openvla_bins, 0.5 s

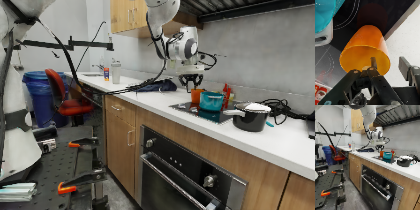R 202 -93 924, 17 80 57, -95 -1 30, 41. Camera 229, 6 -96 -27

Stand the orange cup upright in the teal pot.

128 128 128 128 128 128 116
